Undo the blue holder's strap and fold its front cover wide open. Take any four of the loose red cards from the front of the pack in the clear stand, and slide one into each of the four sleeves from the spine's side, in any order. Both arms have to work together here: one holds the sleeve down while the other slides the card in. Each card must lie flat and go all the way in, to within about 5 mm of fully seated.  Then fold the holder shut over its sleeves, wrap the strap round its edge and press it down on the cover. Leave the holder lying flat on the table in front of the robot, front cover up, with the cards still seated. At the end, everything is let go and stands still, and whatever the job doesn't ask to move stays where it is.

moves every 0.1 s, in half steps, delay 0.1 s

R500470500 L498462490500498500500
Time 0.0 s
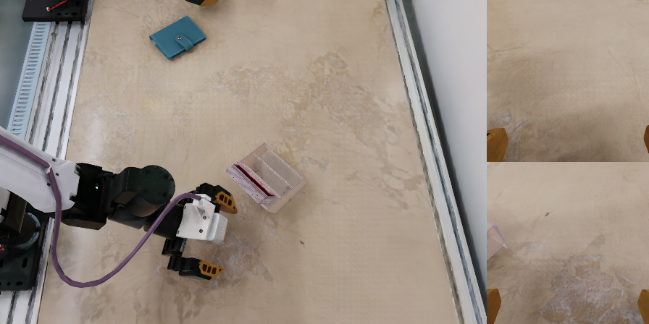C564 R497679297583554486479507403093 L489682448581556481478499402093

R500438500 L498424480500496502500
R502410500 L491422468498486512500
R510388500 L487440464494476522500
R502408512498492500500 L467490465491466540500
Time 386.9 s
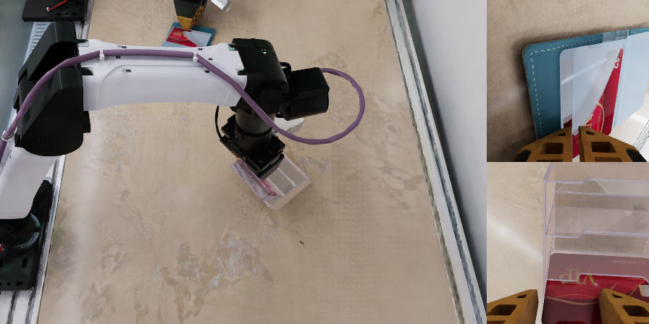C564 R504675331498600499568501427040 L467689422483574435480433429000

R500488498
R502490498
R502490498
R502490498
R502490498
R502490498
R502490498
R500492498
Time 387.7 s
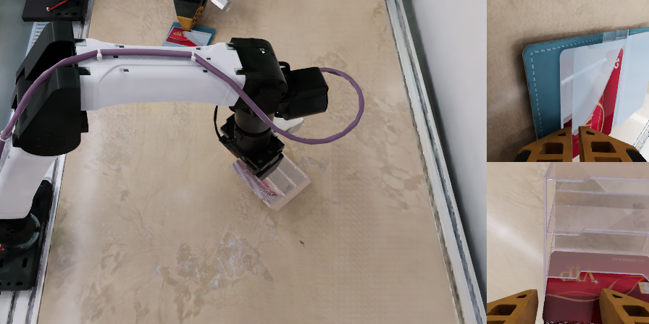C564 R504674331498600499568501427040 L467689422483574435480433429000

R500494500
hold
hold
hold
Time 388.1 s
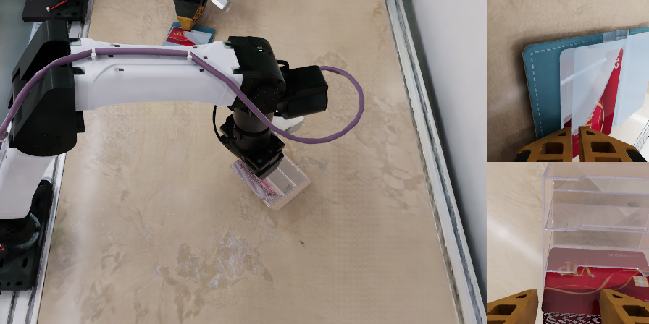C564 R504673330499600500568500427040 L467689422483574435480433429000

hold
R500502502500498500495
R502500502500498500495
R502500502500494500492
R502500502500492500494
R502500502500490500490
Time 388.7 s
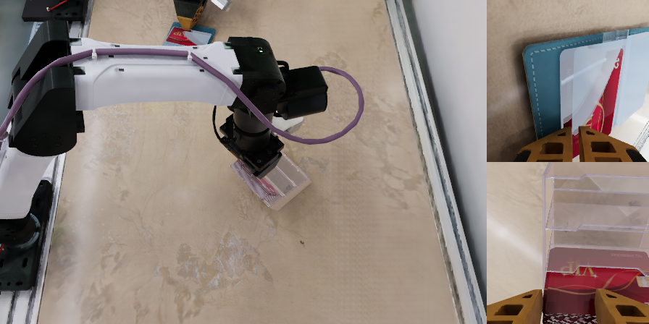C564 R504673330499600500568500427032 L467689422483574435480433429000

R502500502500488500493
R502500502500486500488
R502500502500484500491
R502500502500486500495
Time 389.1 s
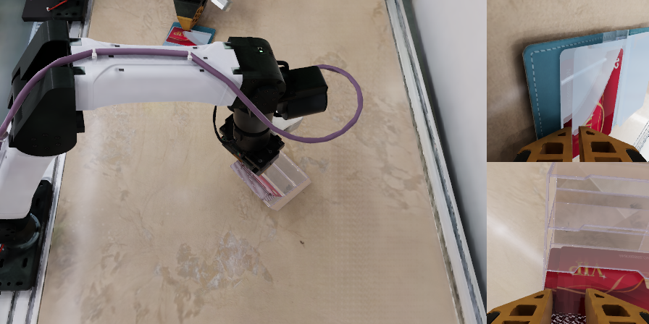C564 R504673330499600500572500430018 L467689422483574435480433429000

R502500502500490500500
R502500502500494500500
hold
hold
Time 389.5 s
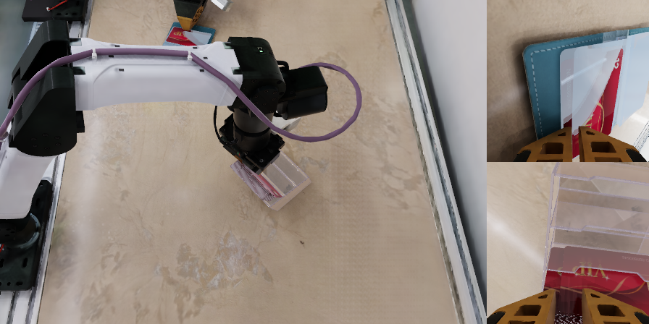C564 R504673330499600500574500433016 L467689422483574435480433429000

hold
hold
hold
R502490504
R502480506498500502500
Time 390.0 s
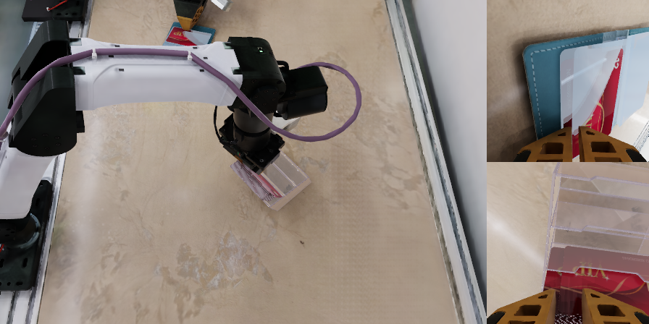C564 R504673330499600500575500433016 L467689422483574435480433429000

R504462498498498502500
R504452486
R494460478500504510500
R488470474502512512500
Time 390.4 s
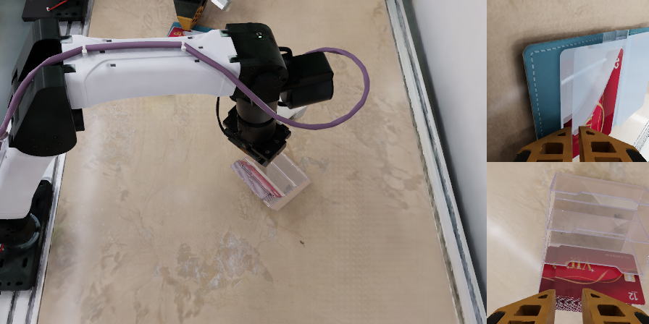C564 R507666331504600501575498434016 L467689422483574435480433429000

R490488474508528512500
R494500482514540508500
R498506488520548506500
R498506494524554506500
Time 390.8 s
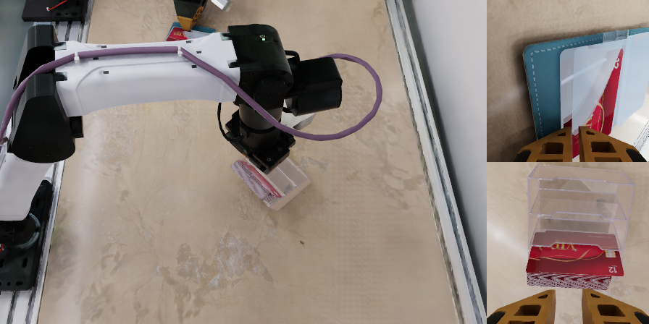C564 R508662326503600502568499426016 L467689422483574435480433429000

R500506498526556504500
R504500500528558501500
R508496502528560499500
R510494502528560499500
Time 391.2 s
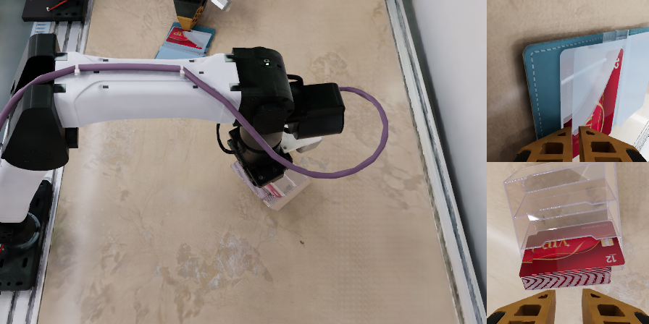C564 R508664322502600509547507412016 L467689422483574435480433429000

R514496502528560499500
R512498502528560499500
R512498502528560499500
R514496502528560499500
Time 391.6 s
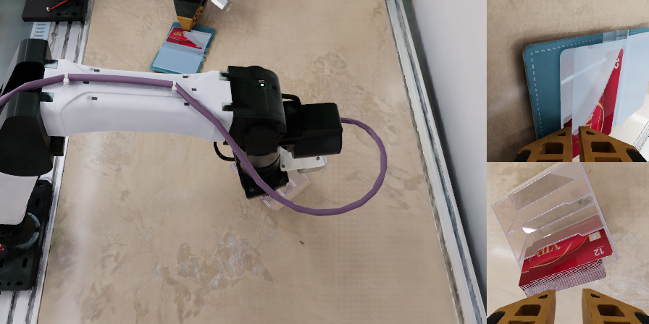C564 R508665320506598517522515404016 L467689422483574435480433429000

R518494502528560497500
R520494502528560497500
R518494500530560497500
R520494500530558497500
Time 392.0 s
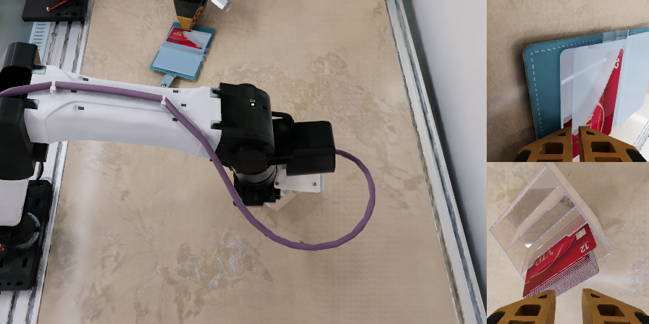C564 R509665317511597523495524403016 L467689422483574435480433429000

R520494498530558497500
R522494498528558495500
R522494498528558495500
R522492498528558495500
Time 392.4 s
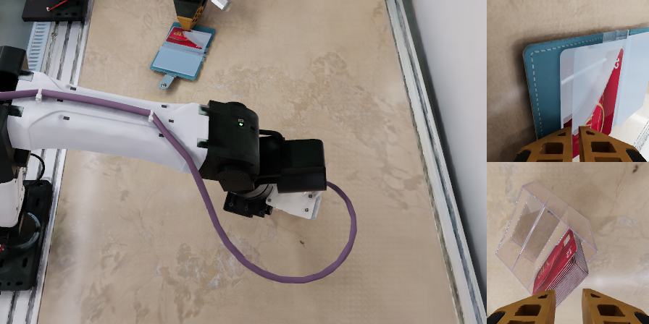C564 R510666315518594528470532410016 L467689422483574435480433429000

R524490498528558495500
R526490496530560495500
R526490496530558495500
R526492496530558495500
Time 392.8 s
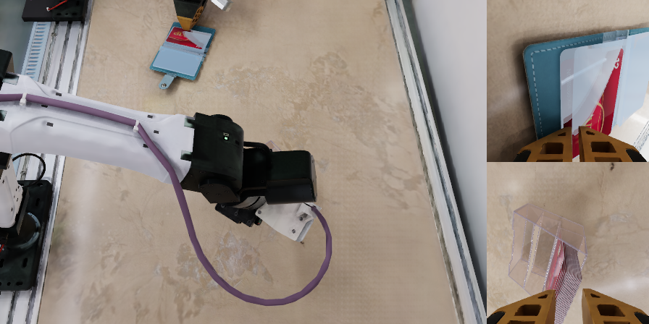C564 R511667312526592529447539425016 L467689422483574435480433429000

R526498500522544494500
R524502506516530494500
R524506510512518494500
R520510510508512496500
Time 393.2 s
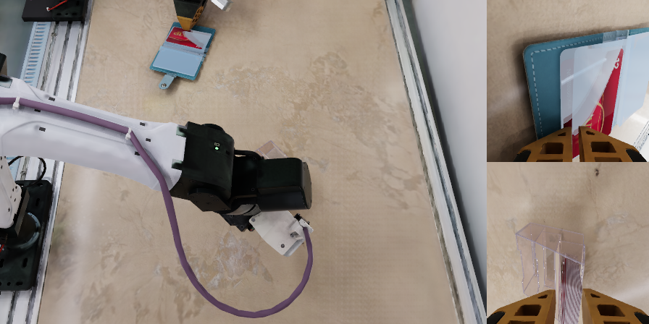C564 R512668311532590530434544439016 L467689422483574435480433429000

R516512510508510498500
R512512508506508498500
R510514508506506500500
R506510508506504500500
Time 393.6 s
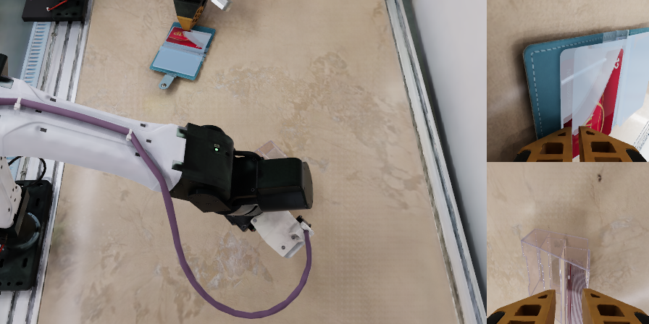C564 R514668311535589530432546442016 L467689422483574435480433429000

R506504506
R506504506
R506504508
R506504508
R506504508
R506504508
R506504508
R506504508
R506504508
R506504506
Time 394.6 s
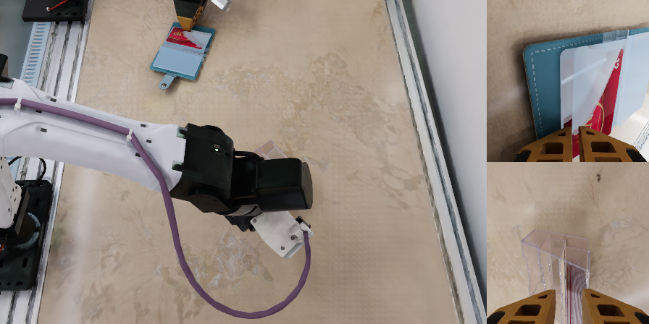C564 R514668311535589530432546443016 L467689422483574435480433429000

R504504506
R502506506
R502506506
R502506506
R502506506
R500506506
R500506504
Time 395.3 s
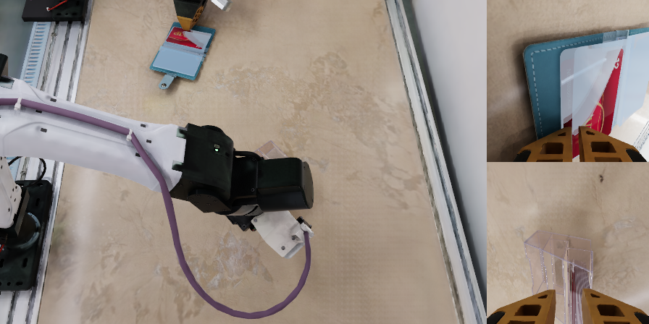C564 R514667311536588530432547444016 L467689422483574435480433429000

R500506504
R498508504
R498508502
R498508502
R498508502
R498508502
R498508502
R498508502
R498508502
R502518506500500502495
R506528508498500502495
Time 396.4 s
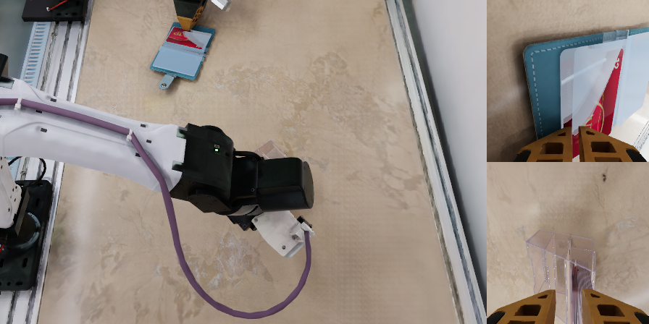C564 R515667311536588531432548444015 L467689422483574435480433429000

R506530510
R508530510
R508528510
R506522504
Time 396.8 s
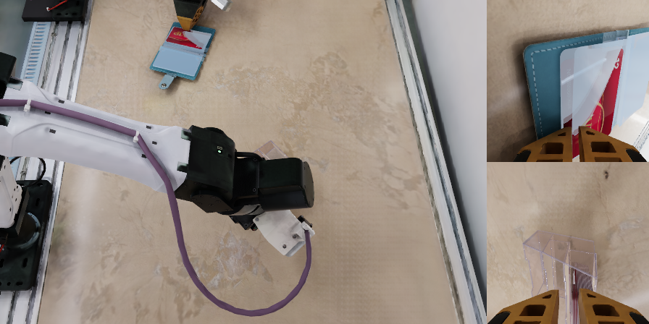C564 R515670313536588531432548445011 L467689422483574435480433429000

R506524506
R506526506
R506526504
R502522502
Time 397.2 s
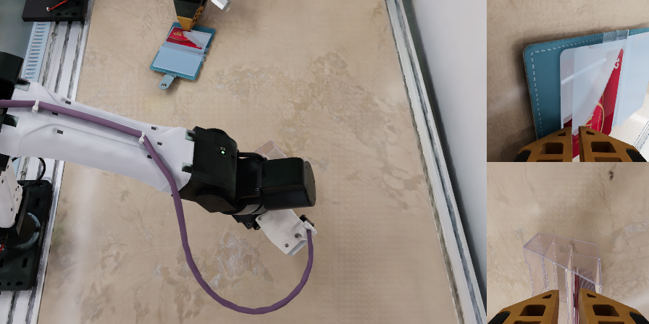C564 R516671314537588532432548445011 L467689422483574435480433429000

R500516500
R500510500
R498504502498498502500
R498504502
R498504502
R498504502
R498504502
R498504502
R498504502
R498504500
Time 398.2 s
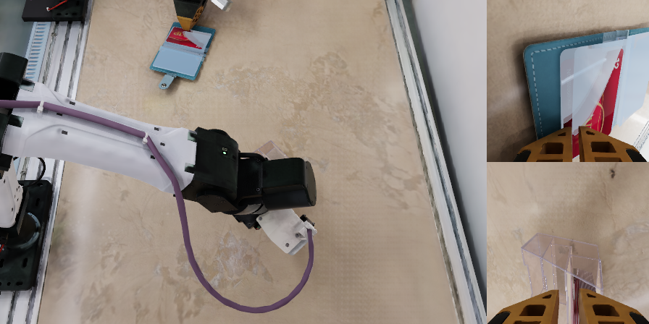C564 R516672314536588532432548445011 L467689422483574435480433429000

R498504498
R498504498
R498504498
R498504498
R498504498
R498504498
R498504498
R498504498
hold
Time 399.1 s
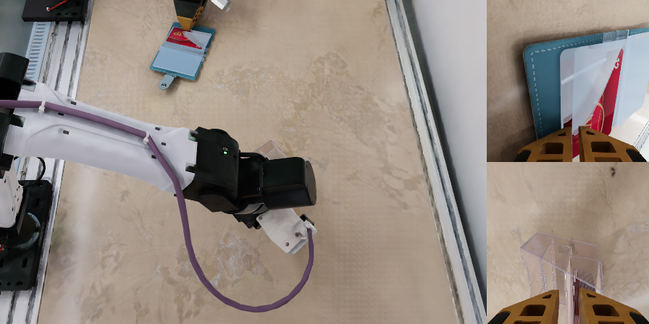C564 R516673314536588532432548444011 L467689422483574435480433429000

hold
hold
hold
R500498500500500500489
R500498500500500500489
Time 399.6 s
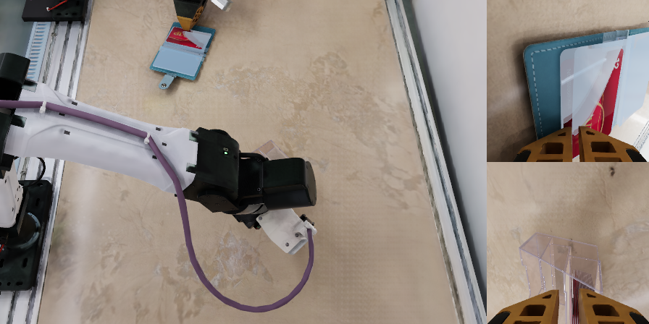C564 R516673314535588532432548444006 L467689422483574435480433429000

hold
hold
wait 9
R496486498
R492472496502498498500
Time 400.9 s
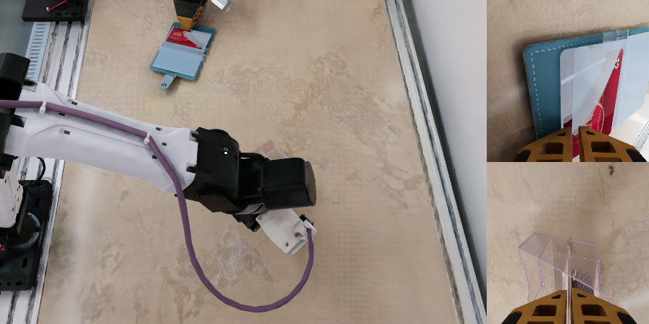C564 R516673314535588532432547444000 L467689422483574435480433429000

R488462492
R486452488
R484434484
R480418484500498492500
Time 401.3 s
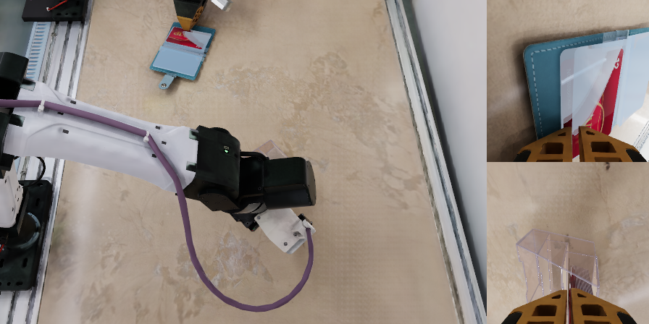C564 R515672314533589532431546443000 L467689422483574435480433429000

R478400480502500490500
R476392478502500490500
R482416482502500492500
R486442488502500492500
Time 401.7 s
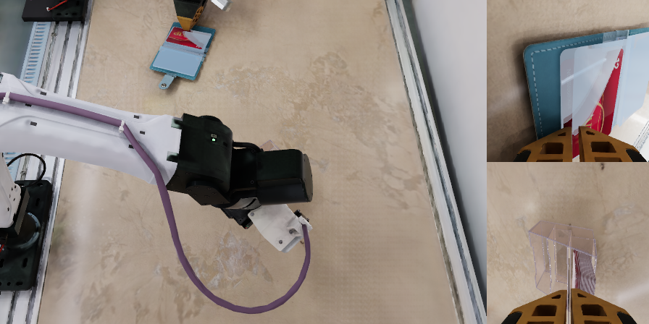C564 R512662312533589531431545443000 L467689422483574435480433429000

R490470494
R494480494502500496500
R496480494502500494500
R498478494502500494500
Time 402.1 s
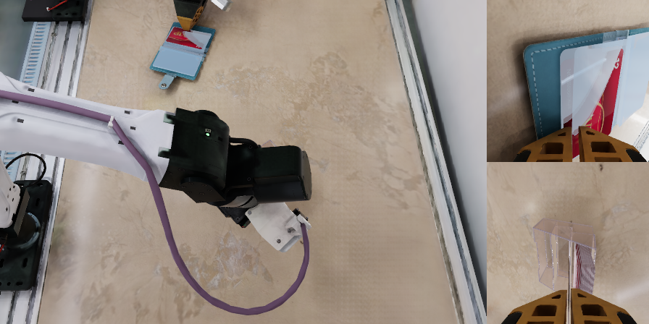C564 R511660312533589531431545443000 L467689422483574435480433429000

R500478494502502492500
R500478494502500492500
R500478494502500492500
R500478494502500492500
R500478494502500492500
R500478494502502492500
R500478494502502492500
R500480496502500494500
R500486498
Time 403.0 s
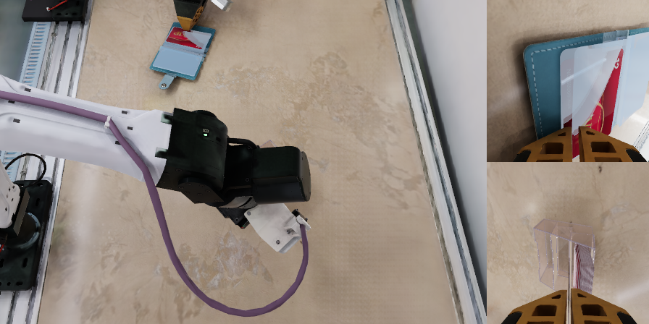C564 R511659311533589531431545443000 L467689422483574435480433429000

R500486498
R500486498
R500488498
R500486500
R500486500
R500486500
R500488500
R500486500
R500488500
R500488500
R500488498
R500488500
R500488500
R500488500
R500488500
R495476528506496492500
R491464556510492490500
R487460576512490488500
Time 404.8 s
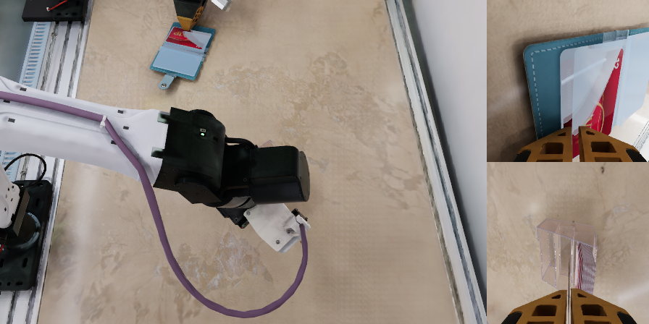C564 R511657311535588532432547443000 L467689422483574435480433429000

R476474592514488490500
R468490597516486494500
R470498585516490494500
R469506581518488492500
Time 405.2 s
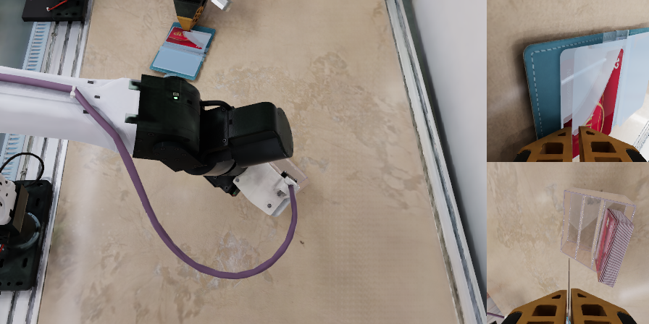C564 R506652324536585539440553440000 L467689422483574435480433429000

R465510579518488490500
R458514583520486488500
R475508566516490488500
R477506566516490488500
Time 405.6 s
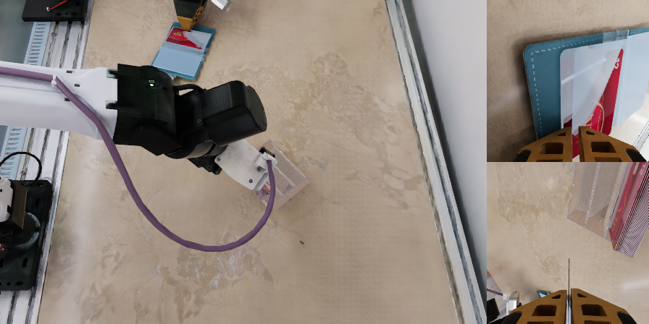C564 R498654335534581548446558439000 L467689422483574435480433429000

R475508570518488486500
R461516579520486486500 L498502502
R469510567518488488500
R473506568518488486500
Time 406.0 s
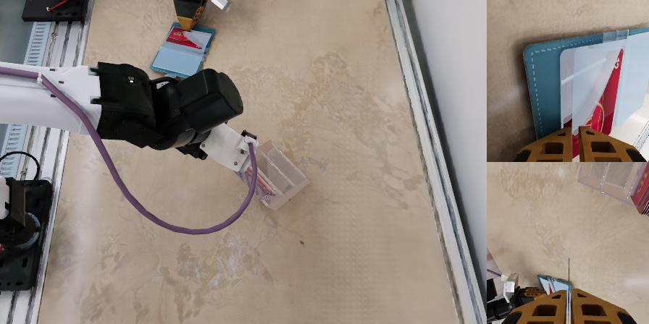C564 R491657344533577555453564439000 L467689422483574435480433429000

R475504570518488486500
R461512579520486486500
R471508567518488488500
R471506567520488488500
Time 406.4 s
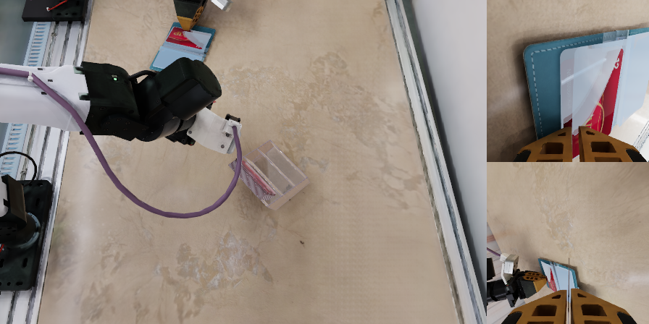C564 R484660353531572562460569440000 L467689422483574435480433429000

R471502571520488486500
R459506581522486486500
R469502565520490488500
R475506564520490486500
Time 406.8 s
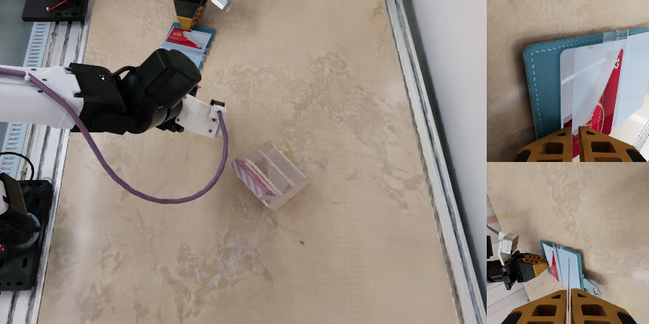C564 R477663363528567569468574441000 L467689422483574435480433429000

R477510568522488486500
R471516575522484486500
R477526580520488488500
R487538582518496488500
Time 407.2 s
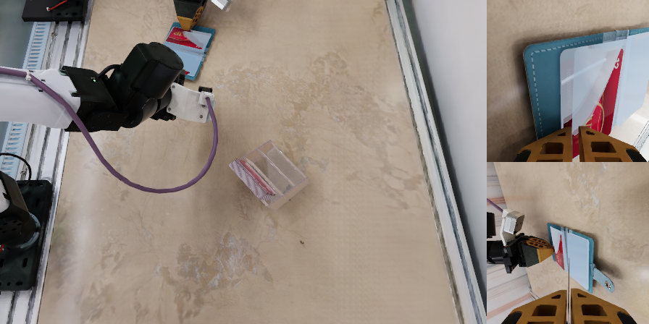C564 R471665372526560576477580445000 L467689422483574435480433429000

R501546580518500490500
R517542574516506490500
R537534565518510488500 L498502502
R541526557516512488500
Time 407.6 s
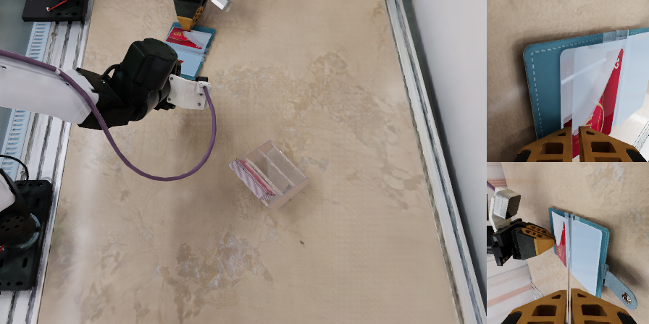C564 R468672383522555581481583448000 L467689422483574435480433429000

R539516551516510488500
R537506547516510488500
R535498545514508486500
R531500539514508488500
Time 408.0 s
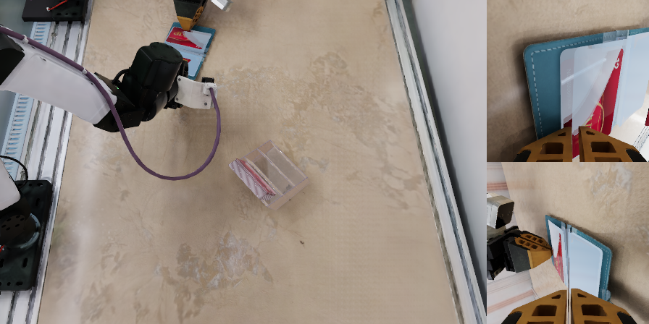C564 R471678389523552582481585452000 L467689422483574435480433429000

R527502535512508490500
R523506530510508492500
R521506530508508492500
R520504526508508492500 L498502502
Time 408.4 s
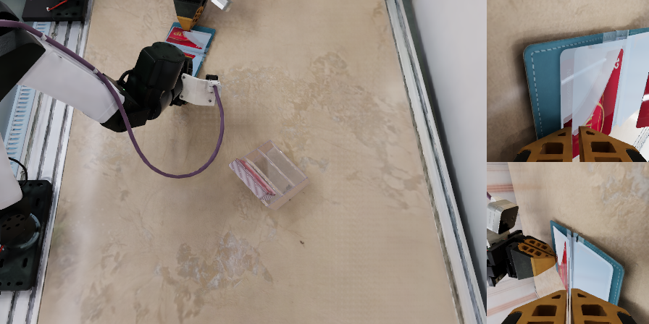C564 R473679392525549584482587455000 L467689422483574435480433429000

R520502522506508494500 L498502502
R518502516506508494500
R512502514504506496500
R508506510502504496500
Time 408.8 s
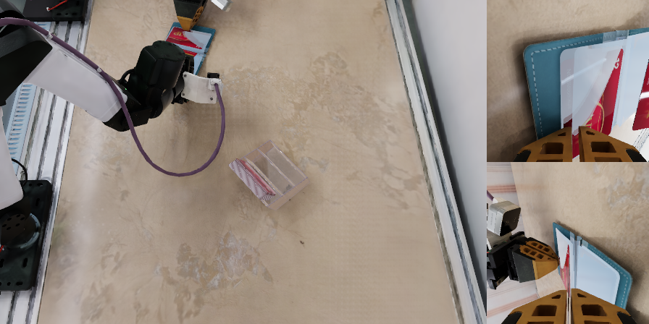C564 R473679393526547584483588456000 L467689422483574435480433429000

R506508510
R506508510
R506508510
R508508510
R506508510
R508506508
R510502508504504498500 L498502502
